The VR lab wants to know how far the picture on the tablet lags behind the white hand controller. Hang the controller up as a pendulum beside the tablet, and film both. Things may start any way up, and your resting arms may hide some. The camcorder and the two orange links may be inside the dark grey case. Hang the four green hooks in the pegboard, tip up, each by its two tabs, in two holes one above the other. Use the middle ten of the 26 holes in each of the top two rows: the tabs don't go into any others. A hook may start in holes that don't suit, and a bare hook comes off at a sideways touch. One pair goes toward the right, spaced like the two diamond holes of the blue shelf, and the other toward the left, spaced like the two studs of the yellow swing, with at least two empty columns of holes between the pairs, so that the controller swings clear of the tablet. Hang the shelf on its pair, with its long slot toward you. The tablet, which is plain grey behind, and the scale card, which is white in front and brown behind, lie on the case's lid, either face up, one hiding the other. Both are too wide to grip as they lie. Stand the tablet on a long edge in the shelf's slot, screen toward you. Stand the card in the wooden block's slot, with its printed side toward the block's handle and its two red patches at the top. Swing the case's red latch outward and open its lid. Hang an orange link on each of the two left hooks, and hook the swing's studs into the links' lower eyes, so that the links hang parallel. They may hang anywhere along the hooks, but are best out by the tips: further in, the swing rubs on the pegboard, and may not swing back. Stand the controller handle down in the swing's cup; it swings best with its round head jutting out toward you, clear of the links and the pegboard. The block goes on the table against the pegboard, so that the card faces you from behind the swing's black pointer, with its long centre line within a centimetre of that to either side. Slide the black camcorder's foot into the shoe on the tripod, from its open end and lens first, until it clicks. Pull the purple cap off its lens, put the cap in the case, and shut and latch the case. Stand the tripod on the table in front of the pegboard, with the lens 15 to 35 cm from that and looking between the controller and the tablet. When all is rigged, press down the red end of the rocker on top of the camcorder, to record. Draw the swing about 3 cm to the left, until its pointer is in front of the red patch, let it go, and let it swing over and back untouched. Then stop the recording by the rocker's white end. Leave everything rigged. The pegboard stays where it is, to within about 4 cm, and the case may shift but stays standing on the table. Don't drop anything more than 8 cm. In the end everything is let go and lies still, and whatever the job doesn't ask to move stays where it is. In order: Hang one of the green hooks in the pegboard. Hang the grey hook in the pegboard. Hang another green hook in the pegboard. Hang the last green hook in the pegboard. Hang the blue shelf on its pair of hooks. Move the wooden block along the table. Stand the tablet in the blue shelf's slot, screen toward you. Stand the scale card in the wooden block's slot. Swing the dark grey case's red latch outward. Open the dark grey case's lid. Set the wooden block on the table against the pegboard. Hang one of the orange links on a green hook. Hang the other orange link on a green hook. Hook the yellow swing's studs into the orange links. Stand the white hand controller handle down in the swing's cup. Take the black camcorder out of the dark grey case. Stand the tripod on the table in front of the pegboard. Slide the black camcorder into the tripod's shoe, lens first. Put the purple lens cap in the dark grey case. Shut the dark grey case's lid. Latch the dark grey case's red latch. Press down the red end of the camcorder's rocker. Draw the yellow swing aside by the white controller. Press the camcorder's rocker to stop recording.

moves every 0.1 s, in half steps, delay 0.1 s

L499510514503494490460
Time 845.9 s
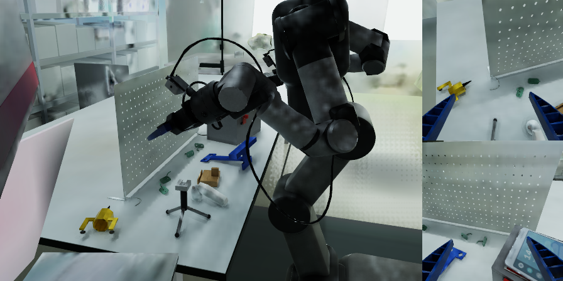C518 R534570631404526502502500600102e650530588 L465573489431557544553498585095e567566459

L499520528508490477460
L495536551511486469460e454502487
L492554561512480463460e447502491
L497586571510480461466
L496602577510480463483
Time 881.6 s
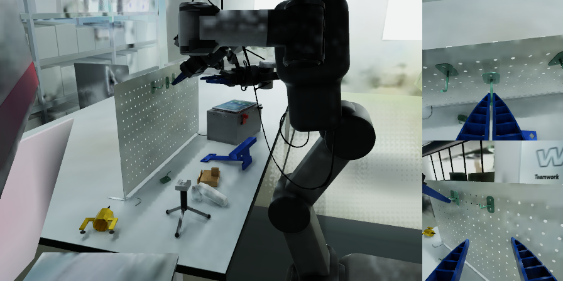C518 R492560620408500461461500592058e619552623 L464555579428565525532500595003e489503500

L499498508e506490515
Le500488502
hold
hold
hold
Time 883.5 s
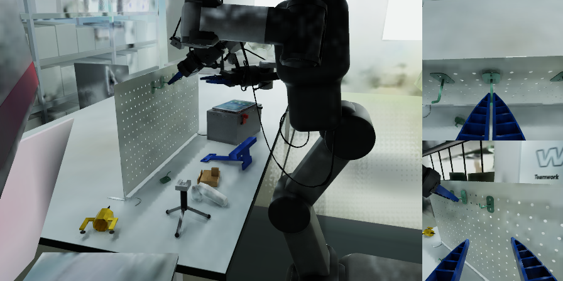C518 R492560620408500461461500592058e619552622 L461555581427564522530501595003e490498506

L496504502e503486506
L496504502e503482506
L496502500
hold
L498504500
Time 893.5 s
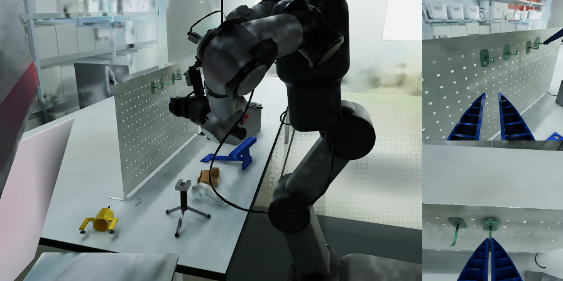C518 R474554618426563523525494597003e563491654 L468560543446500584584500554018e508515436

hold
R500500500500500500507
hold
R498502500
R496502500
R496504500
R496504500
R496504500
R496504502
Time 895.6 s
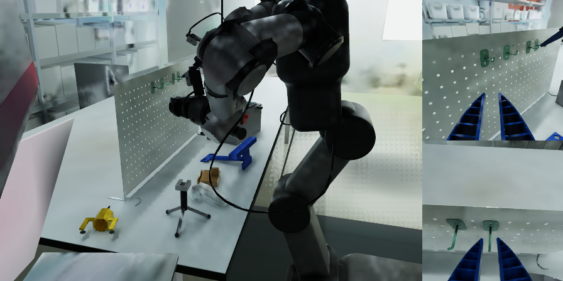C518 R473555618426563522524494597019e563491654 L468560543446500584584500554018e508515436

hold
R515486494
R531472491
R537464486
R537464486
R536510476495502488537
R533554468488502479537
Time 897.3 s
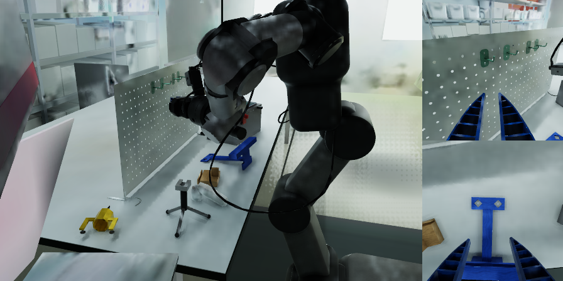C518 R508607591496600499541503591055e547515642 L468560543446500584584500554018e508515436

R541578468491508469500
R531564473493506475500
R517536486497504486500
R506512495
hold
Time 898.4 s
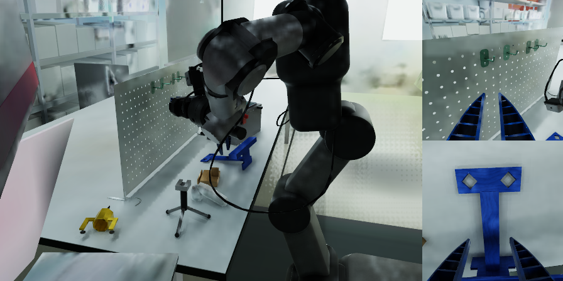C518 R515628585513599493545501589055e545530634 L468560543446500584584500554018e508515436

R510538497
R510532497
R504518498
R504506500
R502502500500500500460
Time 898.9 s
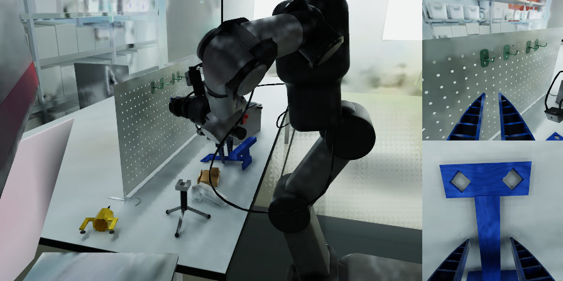C518 R516633584513599493545501589055e546533632 L468560543446500584584500554018e508515436

R502500500500500500460
R502500500500500500460
R500500500500500500476
R500500500500500500476
R502500500500500500476
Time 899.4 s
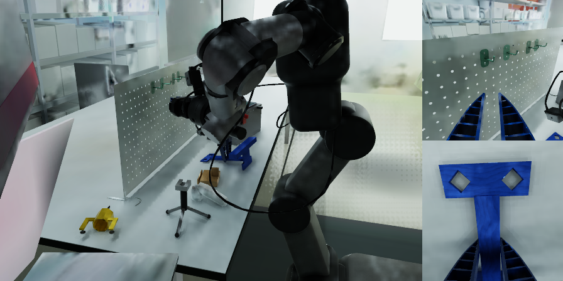C518 R516633584513599493545501589026e546532633 L468560543446500584584500554018e508515436

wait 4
R498474502500498502490
R496450502
R481440508504486518490
R469442515508476533490
R466434522511472545490
R460424524514470553490
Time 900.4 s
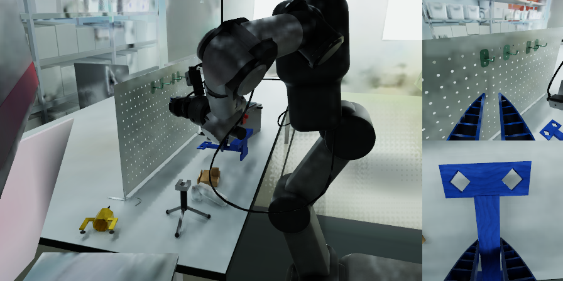C518 R510619588491600499532504595026e550525640 L468560543446500584584500554018e508515436

R462418524512474557490
R466420526510482559490e563486544
R475430527508492553490e568504535
R480438522505500550490
R476442525503508548490
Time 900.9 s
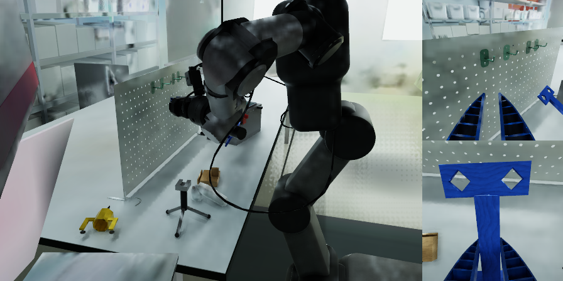C518 R498598595440580505517507598026e562522649 L468560543446500584584500554018e508515436

R482452524501512544490
R475456529503514546490
R471460529503514548490
R459462532509516551490
R452464537516518553490e525572465
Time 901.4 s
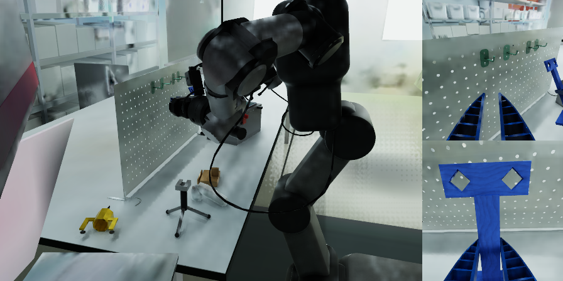C518 R486582604409537518524512596026e572532648 L468560543446500584584500554018e508515436

R447470534521514550490e512568461
R448476538527512545490
R453480531528508535490
R462486524525506526490
R477490512514504515490
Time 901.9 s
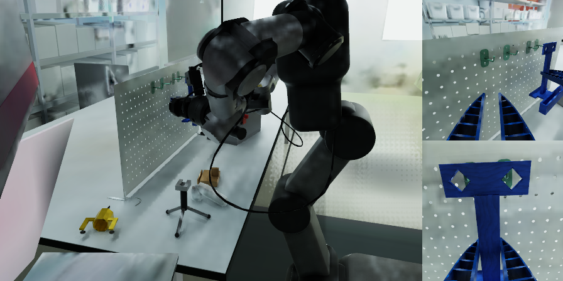C518 R475575611404501529529502596026e572542641 L468560543446500584584500554018e508515436

R492498503504502504490
hold
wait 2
R490500503
R483502506500500496490
R481500506
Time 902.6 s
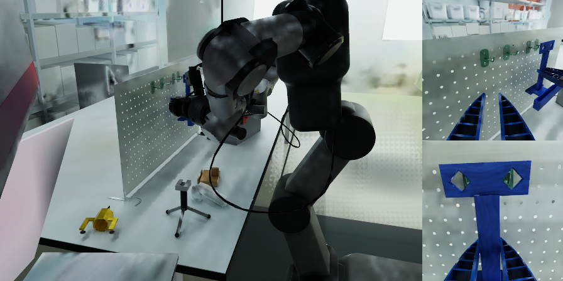C518 R473576611404501529529500596026e570543640 L468560543446500584584500554018e508515436

R483494506
R483496506
R483498508
R488504503
R496512500
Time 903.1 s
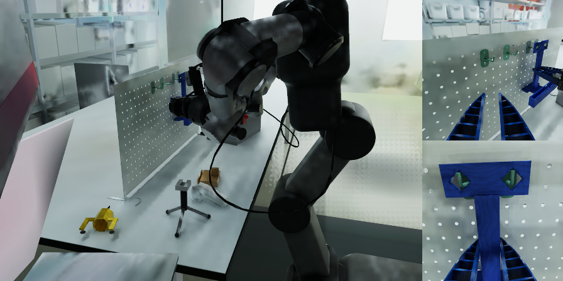C518 R469576613404500529529500596026e569543640 L468560543446500584584500554018e508515436

R498514500
R500518500
R500512500
R500506500
hold
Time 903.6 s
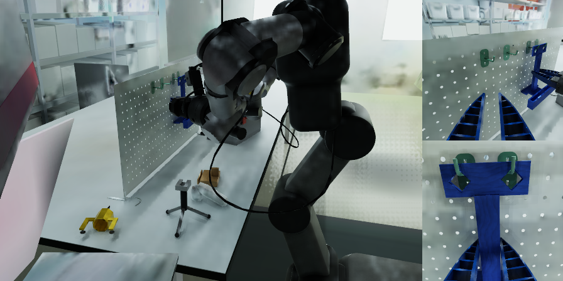C518 R469579613404500529529500596026e568544639 L468560543446500584584500554018e508515436

hold
R500500500500500500514 L517524504492498485521
R500500500500500500514 L535548508485494467521
R527500491500500500511 L548558513482494460511
R553500484 L548562513479492458500
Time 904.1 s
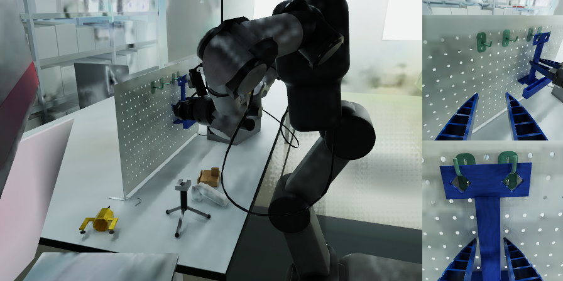C518 R472578611404500529529500596038e571543640 L474571544444523580580488559039e507515438

R566506481 L548564513477490456500
R566504481 L548564515477490456500
R557496508498492484500 L546564513478488458500e470518541
R550486537497482470500e561410580 L546566513476484458500e467524552
R553468563498476464500e573350597 L547568509472480459500
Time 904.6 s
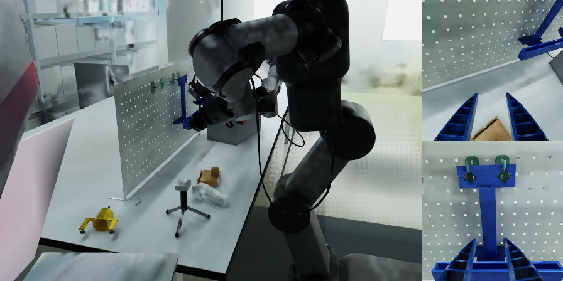C518 R487577613403515520520498598038e582528647 L486590545451562561561475575039e500518449

R559462568498474458500 L549568507470478459500
R558456570500472458500 L553572503466472459500
R553452567500470460500 L552578497462468460500
R547460563501476468500 L552568497464468466500
R538464558501480474500 L546560495465468474500
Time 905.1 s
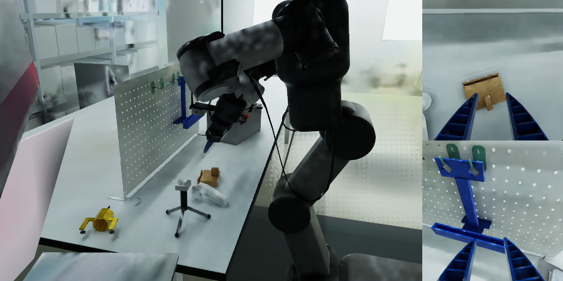C518 R500570627412547497496500600038e596489657 L498609543466590526532485594039e493526469

R529474547502484480500 L540548498470472479500
R521476544505488485500 L534538498476476484500
R512488523503494492500 L516520500487486491500e511526531
R501492514 L506506501
R500498502
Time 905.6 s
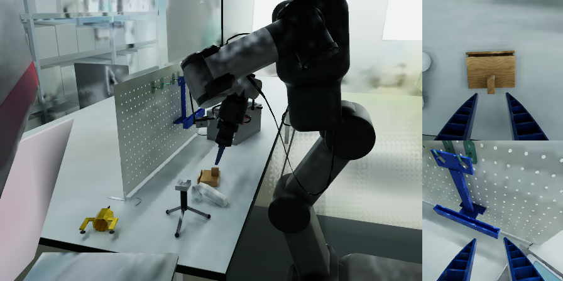C518 R506567634419557489487500599038e604472652 L504616542474597505515499599039e494533483

hold
hold
hold
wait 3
L494522501
L488544499
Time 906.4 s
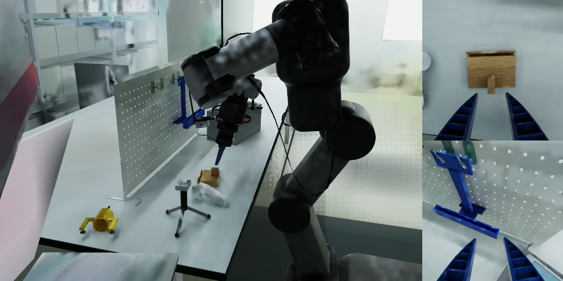C518 R506566634419557489487500599038e604472652 L504619542475597505515499599039e495535483

L490544497
L492534497
L492528501
L494524499
L498514500
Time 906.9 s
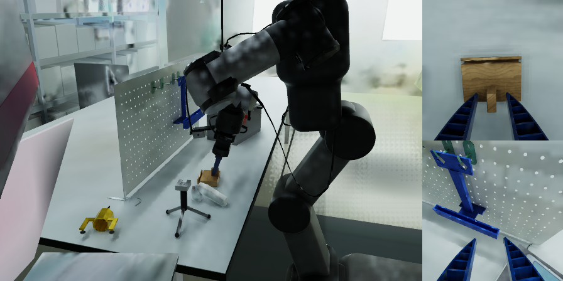C518 R506566634419557489487500599038e604472652 L502627542475597504515499599039e496537483

L498506500
L498502500500500500461
L500500500498500500461
L500500500500500500476
L500500500500500500488
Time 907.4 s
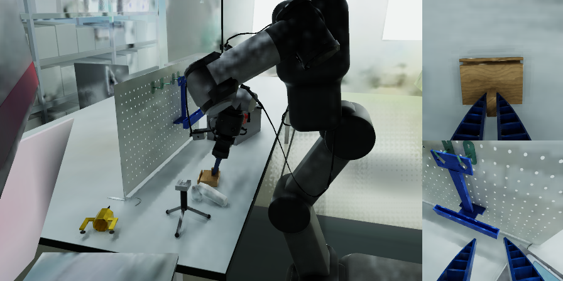C518 R506566634419557489487500599038e604472652 L502627542475597504514500599012e496537483

L498500500500500500488
L498500500500500500488
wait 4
L498476502500502500490
L498454504500504500490
L496464521502518502490
L497486530502530502490
L500498536500538502490
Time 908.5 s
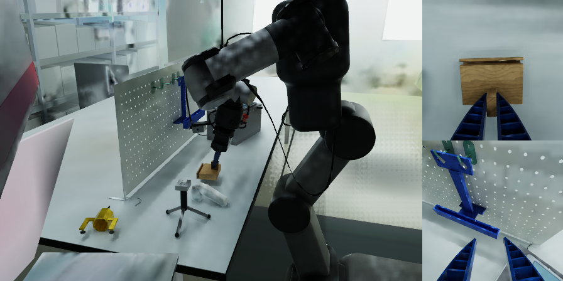C518 R506566634419557489487500599038e604472652 L502621545476597507527499596012e494534485

L501500544500544500490
L499500548500548500490
L497500549500548502490
L497502551502548502490
L497502551502550500490e498492520
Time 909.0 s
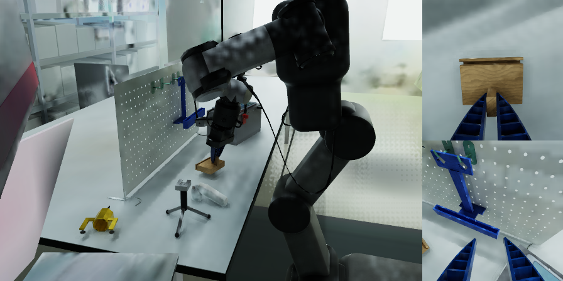C518 R506566634419557489487500599038e604472652 L502622558481597518566499575012e493530490

L497500549500550500490
L499500550502548500490
L498514534502532502490
L498530516500514502490
L501528506498506500490
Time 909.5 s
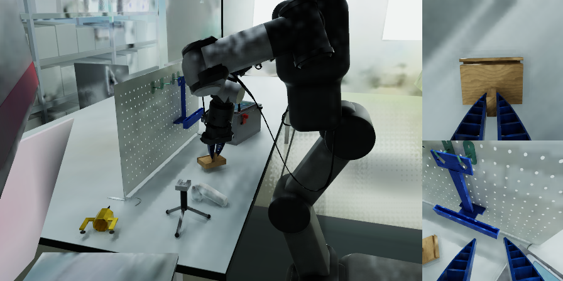C518 R506566634419557489487500599038e604472652 L502625568488596524588499548012e493528495

L502520502
L502508500
hold
L500500500500500500518
L500500500500500500518
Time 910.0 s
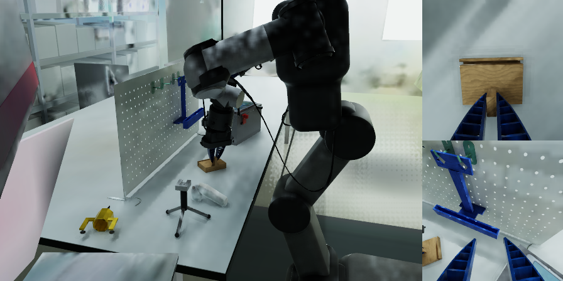C518 R506566634419557489487500599038e604472652 L502627568489597523588499547015e494530496

L500500500500500502514
hold
hold
hold
hold
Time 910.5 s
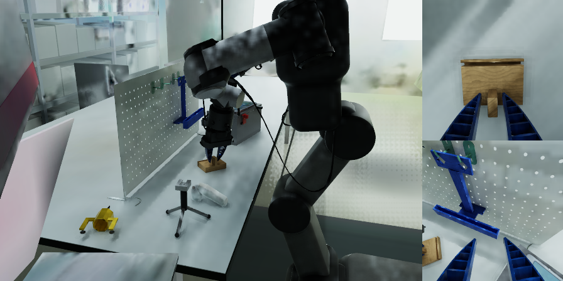C518 R506566634419557489487500599038e604472652 L502627568488596523588500547029e493529496

L506482495
L507462491
L501452490
L501452490
L500470496
L498490500
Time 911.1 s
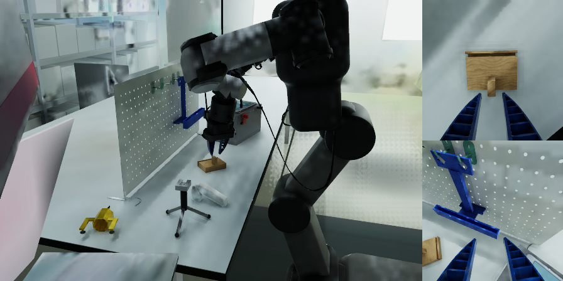C518 R506566634419557489487500599038e605471651 L503618566488597523588500547029e491525494

hold
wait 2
R512500515517486494500
R523502532537472486500
R522498554552460482500
R524500560558452480500
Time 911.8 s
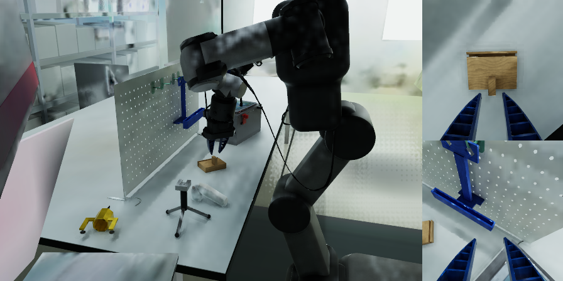C518 R510567639427567488466480592038e605469650 L503618565488597523588500547029e491525493

R519502564560446480500
R515508563558442476500
R503510564554438476500
R496512561550434477500
R488514558544432477500
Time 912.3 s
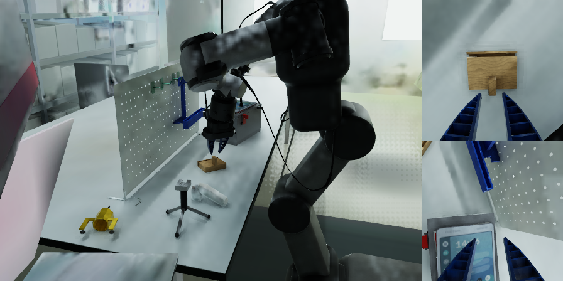C518 R515571654451587493418457539038e602469650 L503618565488597523588500547029e491525493

R486520556540430476500
R482528554534428476500
R481532552528426477500
R483542552524426475500
R483548552521426474500
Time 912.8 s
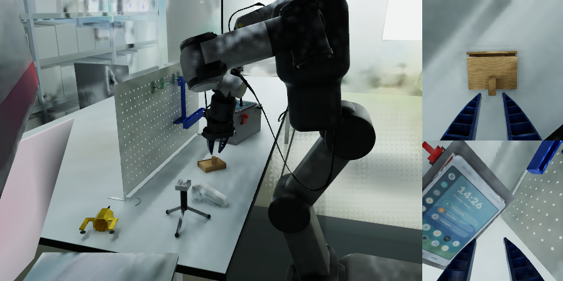C518 R514581670482598498412482455038e589488657 L503618565488597523588500547029e491525493

R484552544513432474500
R488552539508440477500e429578497
R493546533506454481500e443560492
R494538523501466488500
R495520513501482494500
